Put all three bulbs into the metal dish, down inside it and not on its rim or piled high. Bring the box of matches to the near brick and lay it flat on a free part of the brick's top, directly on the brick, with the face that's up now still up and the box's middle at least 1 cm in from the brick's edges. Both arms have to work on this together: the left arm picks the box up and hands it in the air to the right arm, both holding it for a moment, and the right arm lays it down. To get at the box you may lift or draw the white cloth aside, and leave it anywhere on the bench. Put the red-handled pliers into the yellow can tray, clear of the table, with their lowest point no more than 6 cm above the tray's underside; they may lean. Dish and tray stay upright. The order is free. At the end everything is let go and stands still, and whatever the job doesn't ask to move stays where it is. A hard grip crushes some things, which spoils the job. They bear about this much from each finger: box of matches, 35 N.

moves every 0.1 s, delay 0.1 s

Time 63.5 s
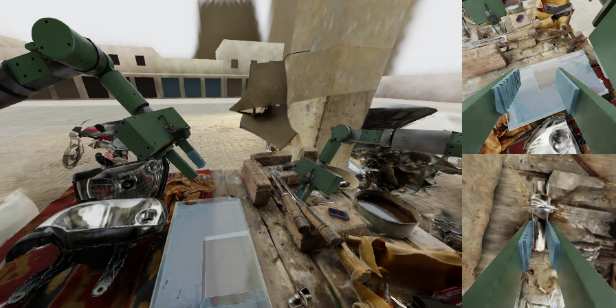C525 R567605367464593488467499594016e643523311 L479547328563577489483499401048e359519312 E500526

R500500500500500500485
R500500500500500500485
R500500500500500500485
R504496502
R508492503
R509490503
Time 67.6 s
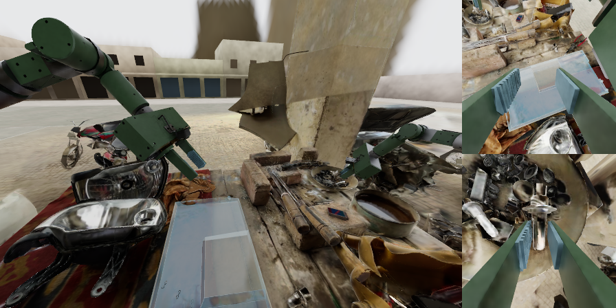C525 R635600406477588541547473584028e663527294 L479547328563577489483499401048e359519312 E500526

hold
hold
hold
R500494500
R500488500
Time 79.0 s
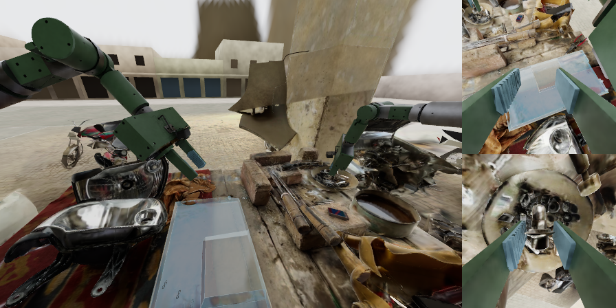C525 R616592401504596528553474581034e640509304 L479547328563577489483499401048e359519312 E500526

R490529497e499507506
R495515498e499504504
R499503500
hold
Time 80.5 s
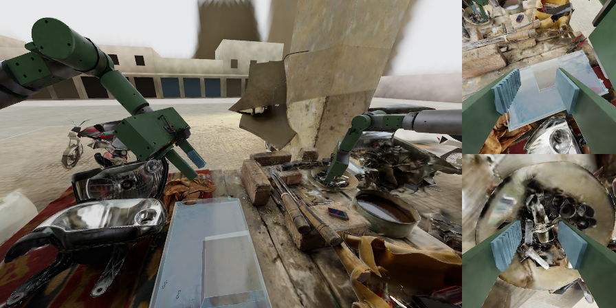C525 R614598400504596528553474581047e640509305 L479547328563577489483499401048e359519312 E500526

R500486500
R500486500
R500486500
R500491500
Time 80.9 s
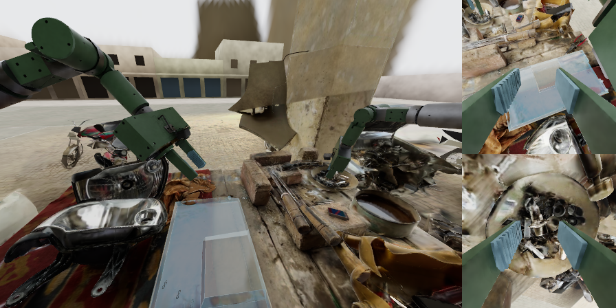C525 R614592400504596528553474581047e640508304 L479547328563577489483499401048e359519312 E500526

R500497500
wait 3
B496500500
B491500500
B486500500
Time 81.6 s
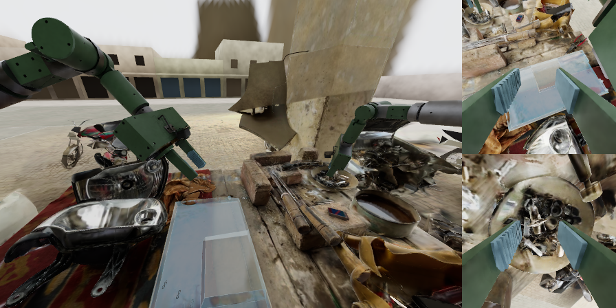C525 R614591400504596528553474581047e639507302 L479547327563577489483499401048e359519311 E500526

B482500500
B481500500
B480500500
B481500500
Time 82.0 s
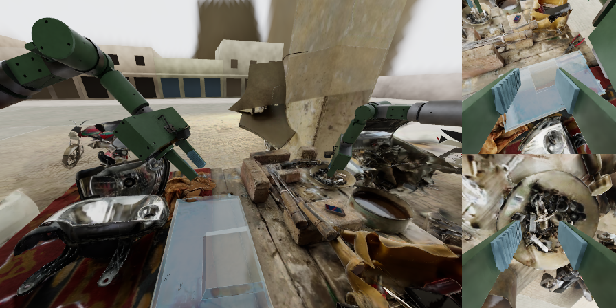C525 R616592400504596528553474580047e641508303 L481548327563577488483499401048e360520312 E500526

B481500500
B481500500
B481500500
B481500500
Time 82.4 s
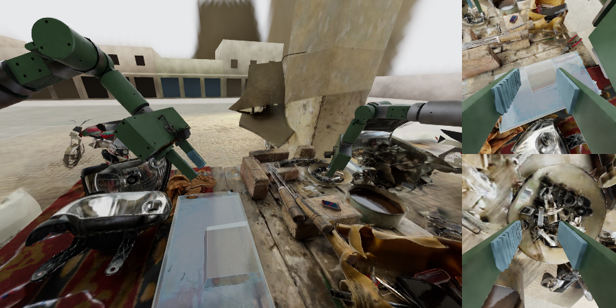C525 R614590403504596528552474581047e640506306 L480546329563577489485499401048e360518312 E500526

B481500500
B481500500
B481500500
B480500500
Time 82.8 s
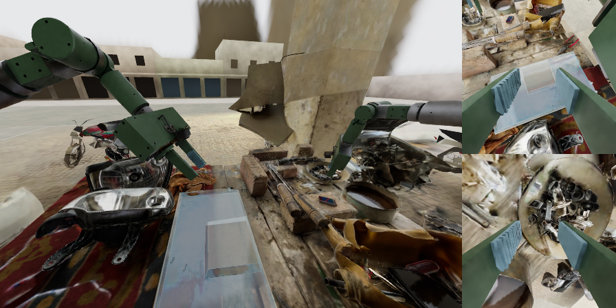C525 R616592404504596528553474580047e640508307 L481548332563577488483499401048e360520316 E500526

B480500500
B485500500
B491500500
hold
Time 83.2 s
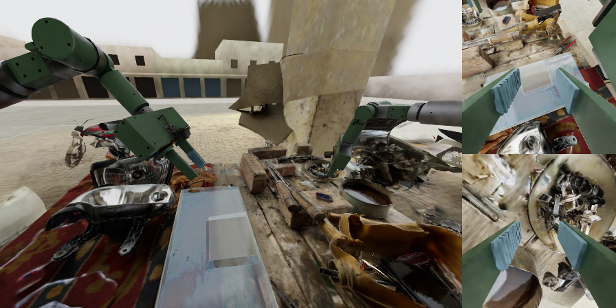C525 R616591398505596528554474580047e640507301 L481547326563577488483499401048e360519311 E500526

hold
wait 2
R495499499e498499500
R482495495500501502500e496495499
R466490490500501505500e494491496
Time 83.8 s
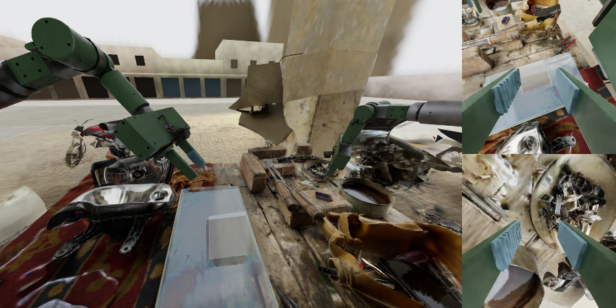C525 R615591394503596528554475580047e642507297 L483548322563577489484499401048e363520306 E500526

R450485484500501507500e491486494
R437482476500501508500e489483492
R427479467500501509500e486479489
R422478456498502509500e484476487
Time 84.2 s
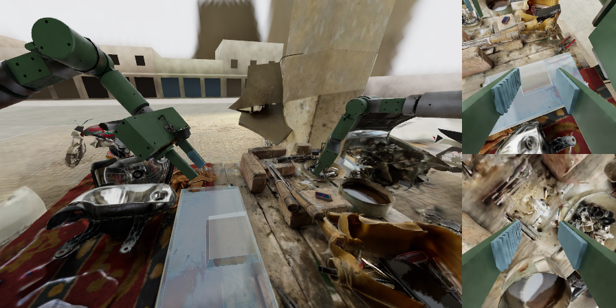C525 R589585383493596527558482579047e637500294 L483548322563577489484499401048e363520306 E500526

R421479445497502508500e482475485
R423482435496503507500e481474482
R428485426494504506500e479473479
R437491418493504505500e479473477
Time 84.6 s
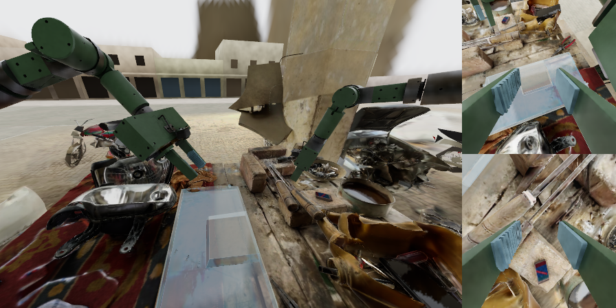C525 R556577356483596521564495576047e630490287 L483548322563577489484499401048e363520306 E500526

R447497412492505503500e479474475
R459503410492506500500e478476474
R471508411492506497500e478477473
R484512415492507495500e479479473
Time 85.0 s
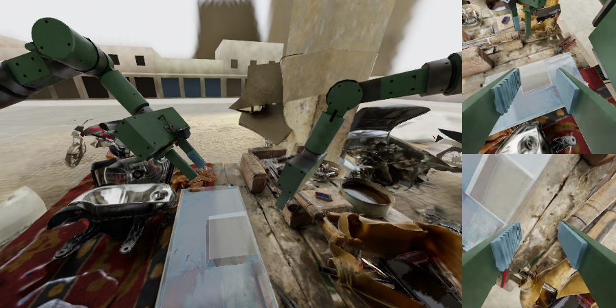C525 R538578318483598511572505570047e621480276 L483548322563577489484499401048e363520306 E500526

R494515421493508494500e481482473
R503517429494509494500e482484474
R509517438496508493500e484487476
R512516449497507493500e485490479
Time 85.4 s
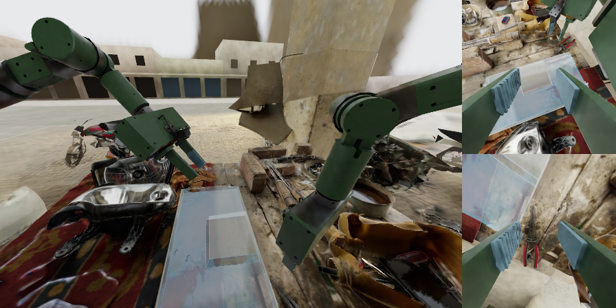C525 R538585287493600503581504559047e613473266 L483548322563577489484499401048e363520306 E500526

R512513461497507494500e488492483
R510510472498505495500e491495488
R506506484500503497500e495497493
R502502494e499499497
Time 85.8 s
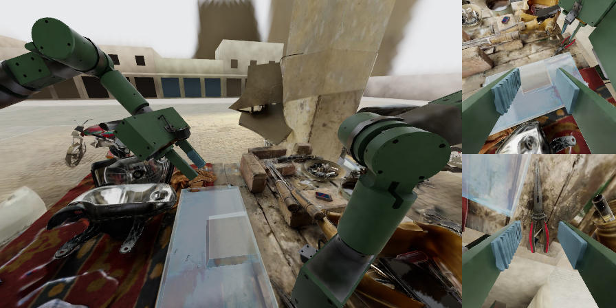C525 R542590275500600500585500553047e609471261 L483548322563577489484499401048e363520306 E500526

hold
hold
hold
hold
R500506500500500500508
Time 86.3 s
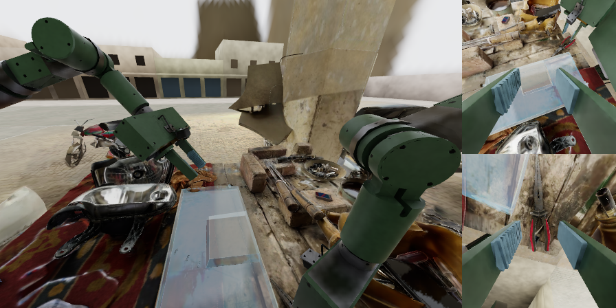C525 R542590274500600501585499552047e609471261 L483548322563577489484499401048e363520306 E500526

R500512501500500500508
R500514500e499507521
R500513500e501509523
R500513499
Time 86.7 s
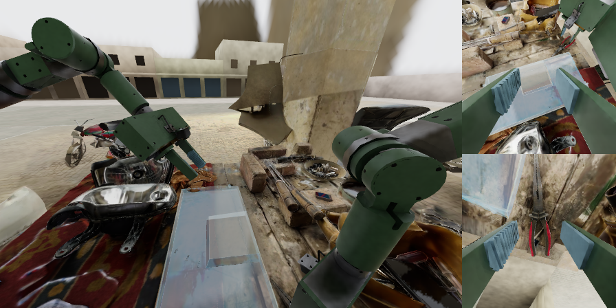C525 R542595274501600501585499552055e607472265 L483548322563577489484499401048e363520306 E500526

R500513500
R500509500
R500508500
R500509500e498505511
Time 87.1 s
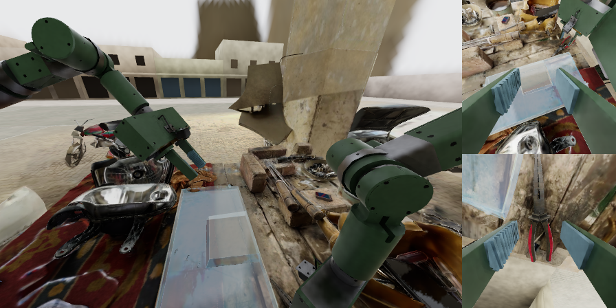C525 R542599274500600501585499553055e605473269 L483548322563577489484499401048e363520306 E500526

R500508500e499505512
R500508499
R500508500
R500507500
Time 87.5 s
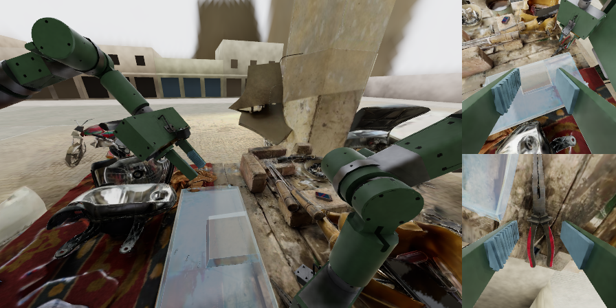C525 R542602275500600501585499553055e603474272 L483548322563577489484499401048e363520306 E500526

R500506500
R500506500
R500505500
R500505500
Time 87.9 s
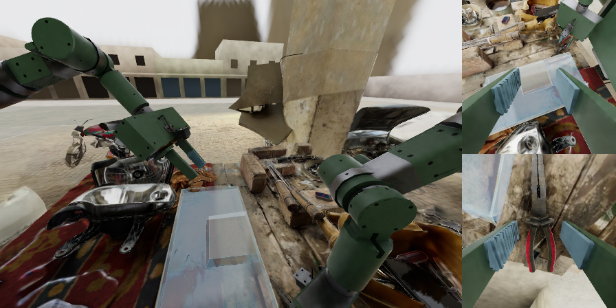C525 R542605275500600501585499553055e601475273 L483548322563577489484499401048e363520306 E500526

R500505500
R500504500
R500503500
R500503500
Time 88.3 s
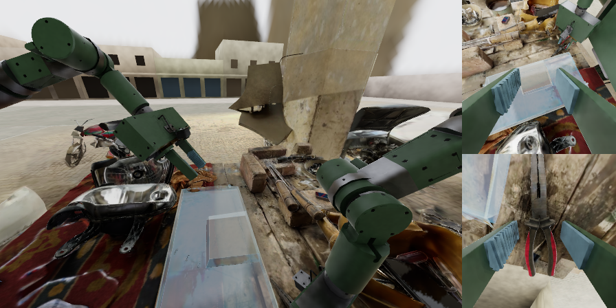C525 R542607275500600501585499553055e600475274 L483548322563577489484499401048e363520306 E500526

R500503500
R500503500
R500504499
R500504499
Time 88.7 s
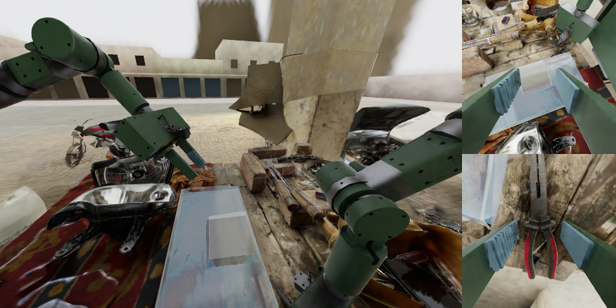C525 R542608275500600501585499553055e599475275 L483548322563577489484499401048e363520306 E500526

R500504500
R500504500
R500504500
R500503500
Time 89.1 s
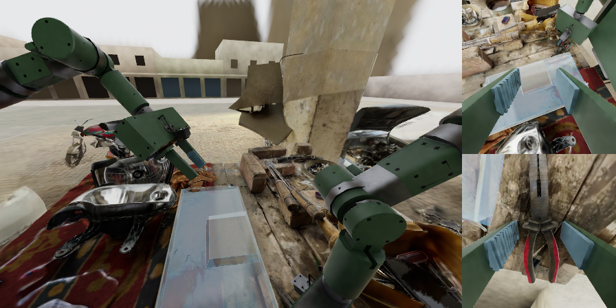C525 R542610275500600501585499553055e597475275 L483548322563577489484499401048e363520306 E500526

hold
hold
hold
hold
R500500500500500500460
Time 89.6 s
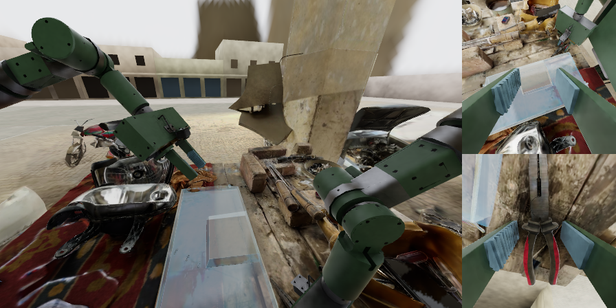C525 R542610274500600501585499553055e597475275 L483548322563577489484499401048e363520306 E500526

R500500500500500500460
R500500500500500500460
R500500500500500500461
R500500500500500500461
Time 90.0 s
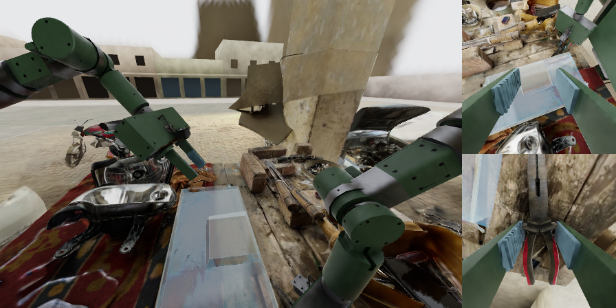C525 R542610275500600501585499553040e597475275 L483548322563577489484499401048e363520306 E500526

hold
R500494500
R500488500
R500485500
R500485500
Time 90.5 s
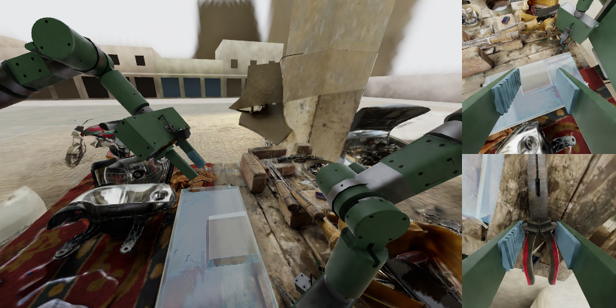C525 R542606274501600501585499552040e600475274 L483548322563577489484499401048e363520306 E500526

R500486500
R500486501
R500490501
R499490500
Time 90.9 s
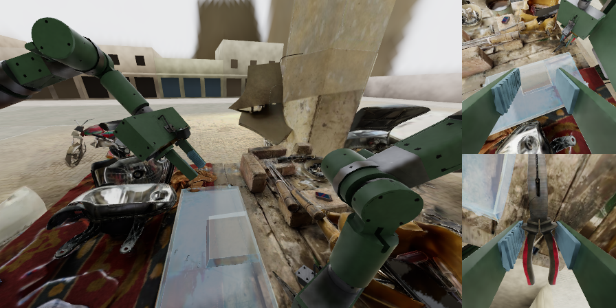C525 R542601274501600501585499552040e605474272 L483548322563577489484499401048e363520306 E500526

R500487500
R500486500
R500486500
R500486500e513503502
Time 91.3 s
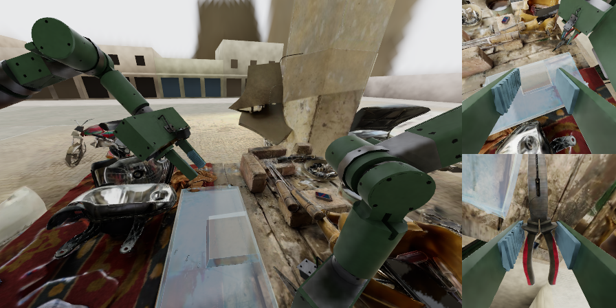C525 R542596274501600501585499552040e608474270 L483548322563577489484499401048e363520306 E500526

R500485500e514504503
R500490500
R499491500
R500488500
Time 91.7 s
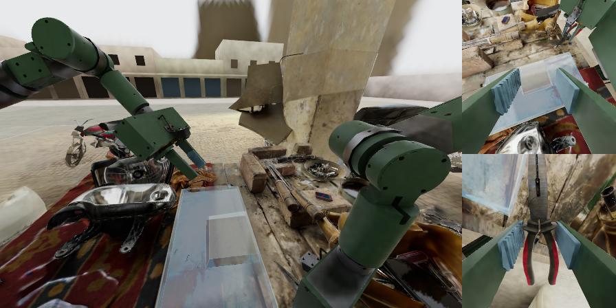C525 R542591274501600501585499552040e612475270 L483548322563577489484499401048e363520306 E500526

R500485500
R500485500e511503502
R500486500e511505504
R500486500
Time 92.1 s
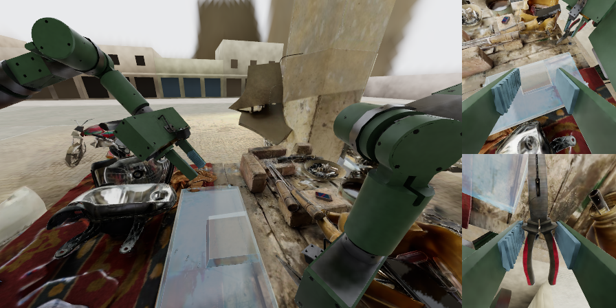C525 R542585274501600501585499553040e615475269 L483548322563577489484499401048e363520306 E500526

R500490500
R499490500
R500488500
R500486500e509505505
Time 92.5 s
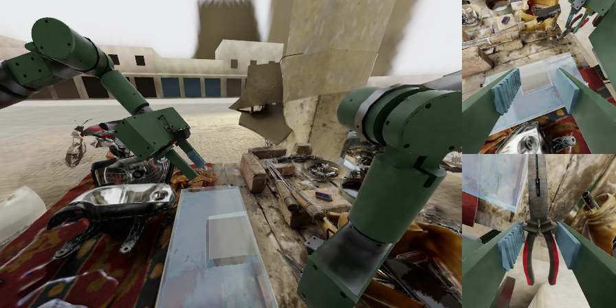C525 R542580274501600501585499552040e618476269 L483548322563577489484499401048e363520306 E500526

R500485500e509506507
R500486501
R500486500
R500490500
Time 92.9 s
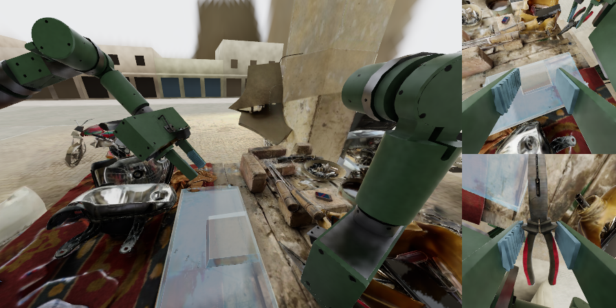C525 R542574274501600501585499552040e620477270 L483548322563577489484499401048e363520306 E500526

R500496500
Re502503505
Re502503506
hold
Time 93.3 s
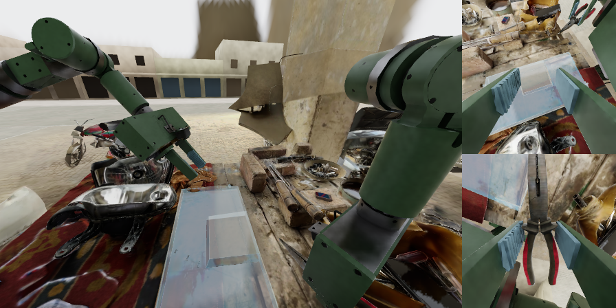C525 R542573274500600501585499552040e621477270 L483548322563577489484499401048e363520306 E500526

hold
hold
R501499501500499501490e503503504
R505497504500495501490e510506505
R511495509500491501490e517509507
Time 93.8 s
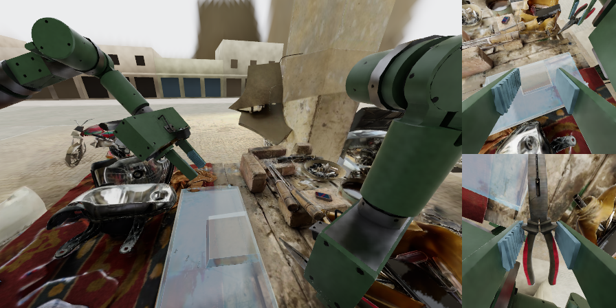C525 R543572275500600501583500555040e624479272 L483548322563577489484499401048e363520306 E500526

R517493514500488501490e524514509
R523492518500486501490e531518511
R528491520501484502490e536523510
R533492523501483502490e540527509
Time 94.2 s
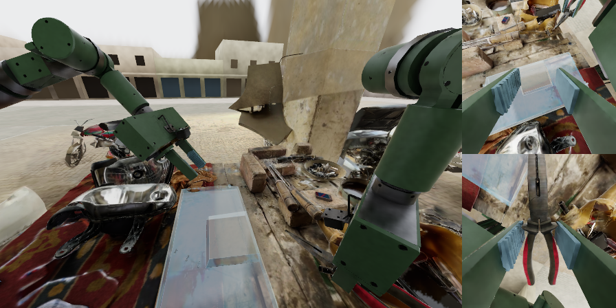C525 R552569282498600501569500572040e636486275 L483548322563577489484499401048e363520306 E500526

R537494525501482501490e541531508
R540497525501482501490e541533506
R544500524501483500490e542536502
R546502522501485500490e540537499
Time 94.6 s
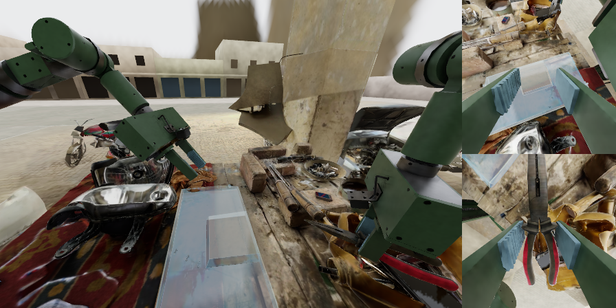C525 R570568292498600502546499589040e653499277 L483548322563577489484499401048e363520306 E500526

R546504519500486500490e537536496
R546506516499487499490e533534493
R543507513499489498490e529531492
R538508509499491499490e524528491
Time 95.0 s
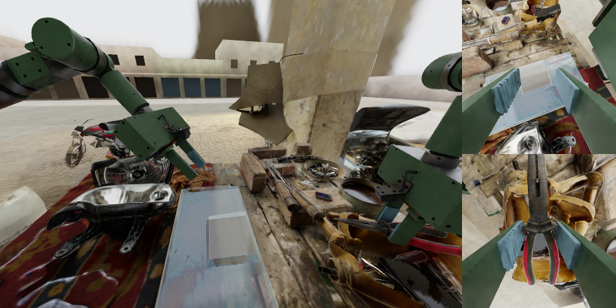C525 R589570299499600501527499596040e666512275 L483548322563577489484499401048e363520306 E500526

R532507506499493499490e520524491
R524506504499496499490e514517493
R513504502500498500490e508510496
R505501501e503504498
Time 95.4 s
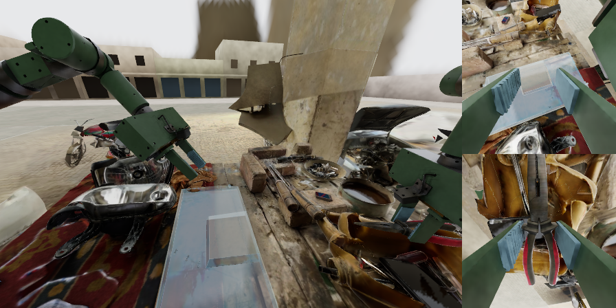C525 R599572301500600500519500598040e673520272 L483548322563577489484499401048e363520306 E500526

hold
hold
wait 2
R501517503e502506502
R502554505500501499490e508520505
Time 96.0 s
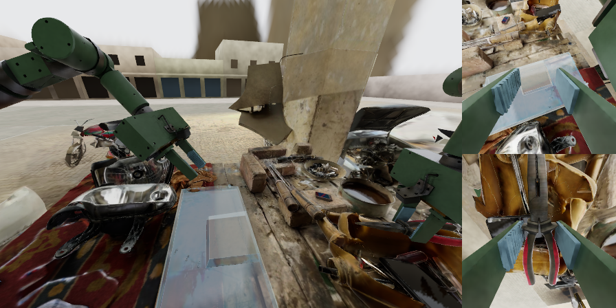C525 R599575302500600501519499598040e674523272 L483548322563577489484499401048e363520306 E500526

R503580501e511529505
R502565496499499500490e510524502
R501528496e505511500
R500506499
